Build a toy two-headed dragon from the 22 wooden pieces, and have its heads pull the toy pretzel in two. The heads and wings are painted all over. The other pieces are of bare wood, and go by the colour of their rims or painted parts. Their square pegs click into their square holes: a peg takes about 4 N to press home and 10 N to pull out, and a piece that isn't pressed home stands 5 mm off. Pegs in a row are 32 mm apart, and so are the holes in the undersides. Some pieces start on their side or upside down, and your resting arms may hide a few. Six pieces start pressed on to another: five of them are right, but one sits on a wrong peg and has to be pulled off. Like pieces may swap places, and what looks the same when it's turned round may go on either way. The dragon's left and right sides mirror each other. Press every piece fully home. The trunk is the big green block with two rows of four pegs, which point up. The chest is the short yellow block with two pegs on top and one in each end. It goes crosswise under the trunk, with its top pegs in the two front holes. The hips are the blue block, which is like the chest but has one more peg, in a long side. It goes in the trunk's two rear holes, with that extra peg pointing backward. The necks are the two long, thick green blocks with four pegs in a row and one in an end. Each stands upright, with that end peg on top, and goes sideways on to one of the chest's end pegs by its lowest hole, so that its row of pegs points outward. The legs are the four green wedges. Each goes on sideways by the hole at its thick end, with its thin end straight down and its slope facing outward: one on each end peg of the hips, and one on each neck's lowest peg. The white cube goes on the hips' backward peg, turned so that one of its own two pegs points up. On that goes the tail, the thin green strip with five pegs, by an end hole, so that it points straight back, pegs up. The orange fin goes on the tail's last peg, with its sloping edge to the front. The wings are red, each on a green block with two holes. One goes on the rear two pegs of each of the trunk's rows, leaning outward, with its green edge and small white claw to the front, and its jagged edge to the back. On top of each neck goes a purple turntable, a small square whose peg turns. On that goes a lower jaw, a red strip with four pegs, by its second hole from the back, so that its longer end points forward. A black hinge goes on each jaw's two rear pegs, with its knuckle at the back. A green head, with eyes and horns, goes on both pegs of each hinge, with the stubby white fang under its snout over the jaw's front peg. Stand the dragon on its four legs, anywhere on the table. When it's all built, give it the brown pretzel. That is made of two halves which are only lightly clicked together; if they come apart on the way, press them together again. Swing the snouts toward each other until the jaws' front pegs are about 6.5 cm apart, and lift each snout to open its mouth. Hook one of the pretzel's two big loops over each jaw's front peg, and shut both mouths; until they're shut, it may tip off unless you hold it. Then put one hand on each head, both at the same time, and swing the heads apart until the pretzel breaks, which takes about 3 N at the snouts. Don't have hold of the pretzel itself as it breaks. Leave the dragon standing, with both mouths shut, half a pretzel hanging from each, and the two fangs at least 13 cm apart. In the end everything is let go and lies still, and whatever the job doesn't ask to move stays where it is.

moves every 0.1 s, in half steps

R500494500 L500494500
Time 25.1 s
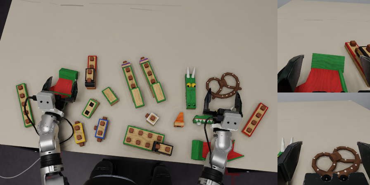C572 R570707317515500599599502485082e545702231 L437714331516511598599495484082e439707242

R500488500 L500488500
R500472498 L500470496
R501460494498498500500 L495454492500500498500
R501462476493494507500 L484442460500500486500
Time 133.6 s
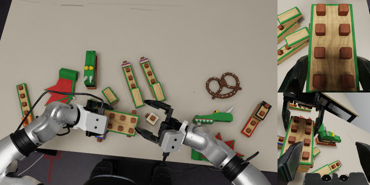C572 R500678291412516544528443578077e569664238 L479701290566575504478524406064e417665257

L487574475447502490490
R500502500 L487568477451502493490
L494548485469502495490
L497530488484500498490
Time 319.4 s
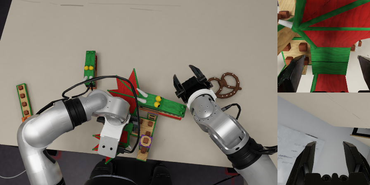C572 R528661315479555581418535455040e562640246 L487697286502600498404502527077e448641273

L519410488469480457500
L525400485464474444500
L531396485463474440500
L529392487463474438500
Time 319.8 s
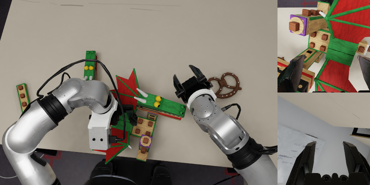C572 R528661315479555581418535455040e562640246 L489682285529594483405531509077e441640270

L529390489463474438500
L527386493463474436494
L526386495461474436494
L524384501459474436493
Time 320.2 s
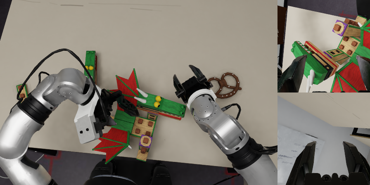C572 R528661315479555581418535455040e562640246 L493665284563573473423562485073e435640268

L523382506459474436500
L517382512457476438494
L512382519457476438495
L507388527453476441493
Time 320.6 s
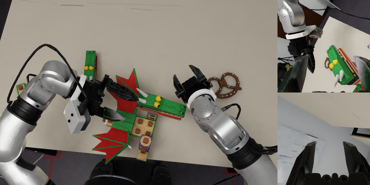C572 R528661315479555581418535455040e562640246 L497644286590535472456577455065e432642266

L502392536452476443495
L495406547446476447492
L488418556444476450494
L477446567441474456492
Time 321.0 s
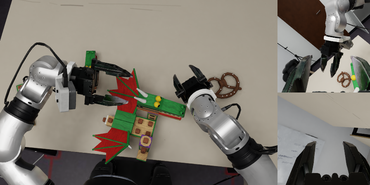C572 R528661315479555581418535455040e562640246 L496630294598500482486567427056e430644266

L470466576440472462494
L461502583438466470491
L455528585439462478494e471540491
L450568582442456486500e462546482
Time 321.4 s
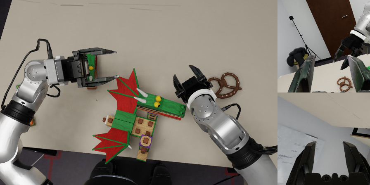C572 R528661315479555581418535455040e562640246 L489634309598482509515535408047e426648265

L453584571449452493500
L456598557460448500500
L457616553462444502500
L458632543464440504500
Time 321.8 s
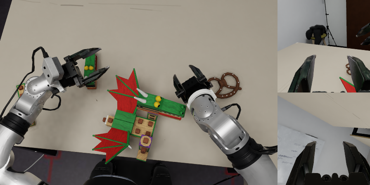C572 R528661315479555581418535455040e562640246 L479653321588490546547510412047e420655260

L457632535468438505500
L462624522474442505500e482536480
L463618516478444504500e489538489
L469594507486448503500
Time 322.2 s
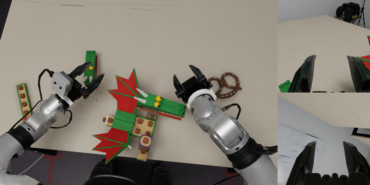C572 R528661315479555581418535455040e562640246 L472677325568505573573497432047e417660257

L474572505492452505500
L480570498492460503500
L483564494492466503500
L483556494494470503500
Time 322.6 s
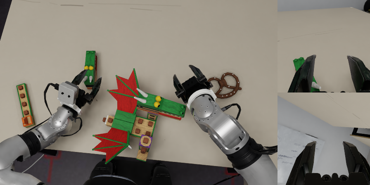C572 R528661315479555581418535455040e562640246 L467690326546512588589497454047e418664258

L485554492492472503500
L485550492492474503500
L487546491494476501500
L489542491496478500500
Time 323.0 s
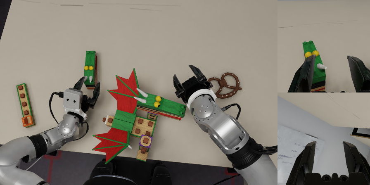C572 R528661315479555581418535455040e562640246 L464700324529518594596497471047e419669259

L491538491496480500500
L487534493496480502500
L489534493496482502500
L487544489492482503500
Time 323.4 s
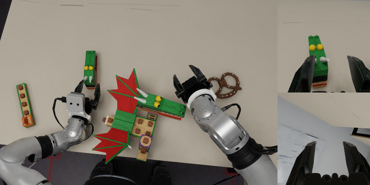C572 R528661315479555581418535455040e562640246 L463703324518516597598495482046e421673261

L484554486488482505500
L482564484485482508500
L482572482481482510500e507536493
L480584480477480511500e509540493
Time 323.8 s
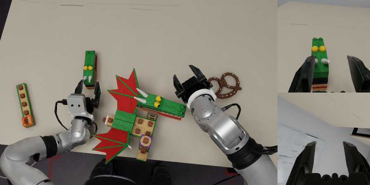C572 R528661315479555581418535455040e562640246 L461703325509511599599492492046e423676262

L476598478473478513500
L482600482471484515500
L486600481467492516500
L493600475465498516500
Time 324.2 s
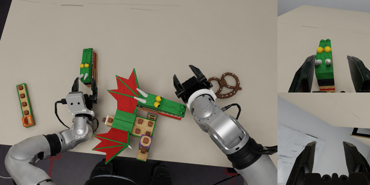C572 R528661315479555581418535455040e562640246 L457706327498512599600495503046e425679263

L500500500500500500500
L500500500500500500500
L485470508508496503500
L497510494496500504500
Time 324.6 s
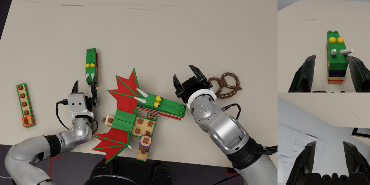C572 R528661315479555581418535455040e562640246 L457708327497516599600497504046e425679262

L502506496
hold
hold
L513488495500514500500
L525474491500528500500
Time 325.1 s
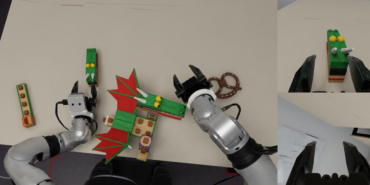C572 R528661315479555581418535455040e562640246 L457708326500516599600498500046e424678262

L535466490498538500500
L539466490498540500500
L537466490498540500500
L537466488498540498500
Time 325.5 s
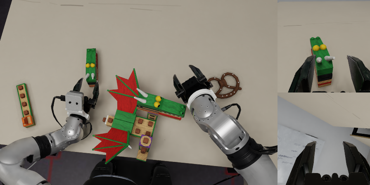C572 R528661315479555581418535455040e562640246 L462701325523516596597499477046e420672260

L535452492502540498500
L534436496506540495500
L530424499510538495500
L530420501512538495500
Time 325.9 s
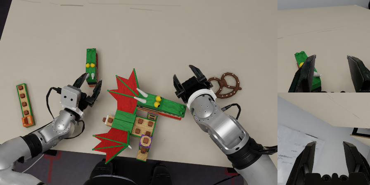C572 R528661315479555581418535455040e562640246 L468691324545512589589499455046e417665257

L530420499512538495500
L528418501513538495500
L525418503513538495500
L525416503513538493500
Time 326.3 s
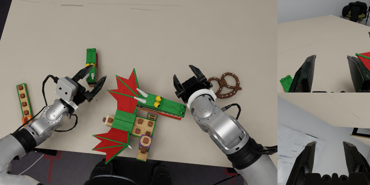C572 R528661315479555581418535455040e562640246 L473679324563505577577500436046e417661256

L524412495515538494500
L523406487517536494500
L526404483519538494500
L526402481519538492500e507496511
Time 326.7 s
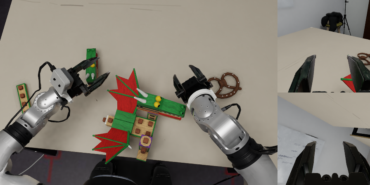C572 R528661315479555581418535455040e562640246 L478665322580497560560506420046e418658257

L526402481519540492500e512500519
L528396479519540492500
L525404475521536494500
L523414469523530493500
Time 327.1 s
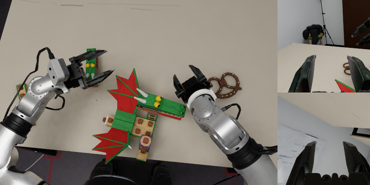C572 R528661315479555581418535455040e562640246 L484648317593489536537515408046e421657261

L520424466523528493500
L524426463523528493500
L524426463524528495500
L524428461526528495500
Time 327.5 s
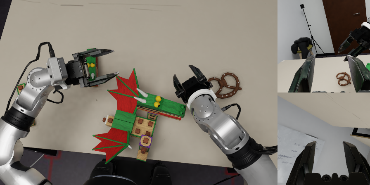C572 R528661315479555581418535455040e562640246 L489637311597483517521527406046e424655265

L523438453530528499500
L526448445536526502500
L528452439541526506500
L529452435543528505500
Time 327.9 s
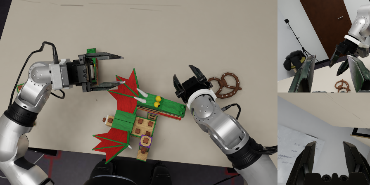C572 R528661315479555581418535455040e562640246 L493630303599484499507543410046e427653267

L520472446539522508500e518494514
L513492456533516511500e511500509
L510504461532514513500
L512508459530514515500
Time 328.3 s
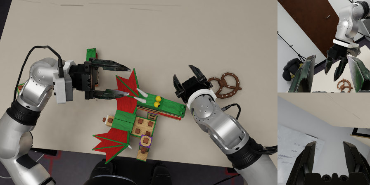C572 R528661315479555581418535455040e562640246 L497628295599494485492562422046e429652269

L513510456532516515500
L513510456532514515500
L510522463530514517500
L506536465529516523500
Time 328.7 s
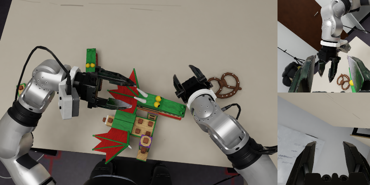C572 R528661315479555581418535455040e562640246 L498632289597507477479573435046e430651269

L503546470527516525500
L503550472527516527500
L503550472529514527500
L501548472529514527500
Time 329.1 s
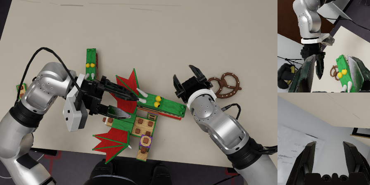C572 R528661315479555581418535455040e562640246 L499641284592527471462577449046e430650269

L497558476527516531500
L492566483528518535500
L491566487526518535500
L493558489521516530500
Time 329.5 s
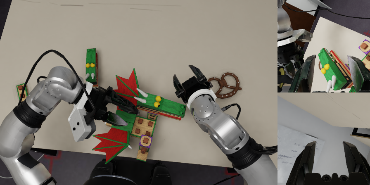C572 R528661315479555581418535455040e562640246 L497652281581549469442574465046e431650269

L495548490517512524500
L497528492512508515500
L497522494509508513500
L499518494509508511500
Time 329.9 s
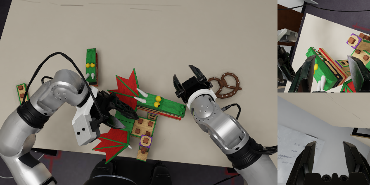C572 R528661315479555581418535455040e562640246 L496658280575559468434570473046e432650270

L499518494509508511500
L499516494507506509500
L499516494507506507500
L499514494507506507500e502484496
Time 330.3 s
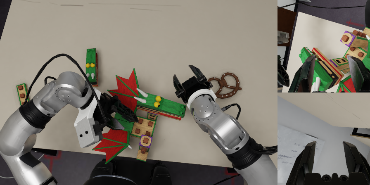C572 R528661315479555581418535455040e562640246 L496662280569565469428566479046e432650270

L499514494507506509500e502482496
L500512496505504506500
L500506496
hold
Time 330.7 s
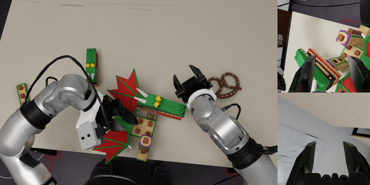C572 R528661315479555581418535455040e562640246 L495664279566569470425564482046e432648269

hold
hold
L502496500
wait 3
L494498505496492502500
L489498509494486503500
L474500519489468507500
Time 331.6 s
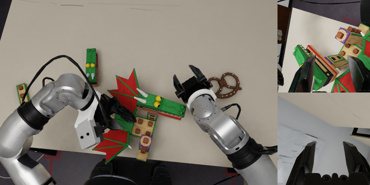C572 R528661315479555581418535455040e562640246 L494664281567569473426563476046e431648268

L465500526485454510500
L455500533481442512500
L456504537479438512500
L454504539477436511500
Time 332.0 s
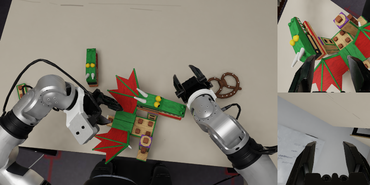C572 R528661315479555581418535455040e562640246 L486663287569571490436555446046e425646262

L452502543477434509500
L453500545477432507500
L453500547477432507500
L453500551476432505500
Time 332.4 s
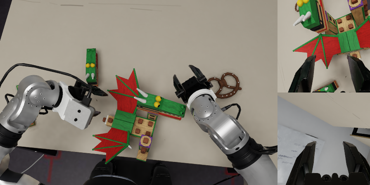C572 R528661315479555581418535455040e562640246 L478663294567574508461544419046e421644257

L453502553476432503500
L452502559476430501500
L454500561476430501500
L454502563476430501500
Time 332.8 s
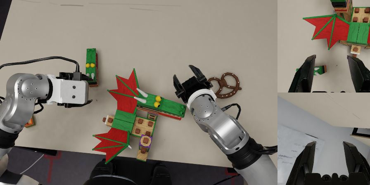C572 R528661315479555581418535455040e562640246 L471662304561576523497531405046e422643257

L456506563478430500500
L458512563478428498500
L460516563480428498500
L466524562481428496500
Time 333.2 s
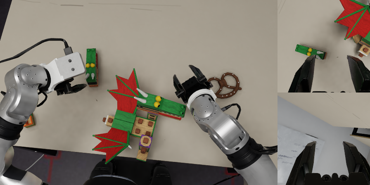C572 R528661315479555581418535455040e562640246 L465664313550579535532521408046e425641260

L470528560483428494500
L474540557485430494500
L478544555487430493500
L483546546493438495500
